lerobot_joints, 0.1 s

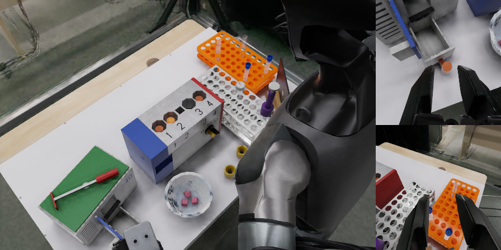R joints 17 -57 -29 -20 53 19 40, 259 -250 243, 79 49 -38, 52 -86 -2, 29. L joints 50 57 10 -2 -44 -15 -26, 104 306 81, 68 -23 -70, -31 -95 1, 27. Camera -75 345 773, 41 -36 -84, -66 -75 0
{"right_j1.pos": 17.1, "right_j2.pos": -57.1, "right_j3.pos": -29.4, "right_j4.pos": -19.6, "right_j5.pos": 52.5, "right_j6.pos": 19.0, "right_j7.pos": 39.7, "right_grip.pos": 36, "left_j1.pos": 49.9, "left_j2.pos": 56.6, "left_j3.pos": 9.8, "left_j4.pos": -1.6, "left_j5.pos": -44.4, "left_j6.pos": -15.3, "left_j7.pos": -26.1, "left_grip.pos": 33}

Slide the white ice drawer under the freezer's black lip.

{"right_j1.pos": 17.1, "right_j2.pos": -57.1, "right_j3.pos": -29.4, "right_j4.pos": -19.6, "right_j5.pos": 52.5, "right_j6.pos": 19.0, "right_j7.pos": 39.7, "right_grip.pos": 36, "left_j1.pos": 50.5, "left_j2.pos": 53.9, "left_j3.pos": 8.3, "left_j4.pos": -2.5, "left_j5.pos": -43.8, "left_j6.pos": -14.9, "left_j7.pos": -22.7, "left_grip.pos": 34}
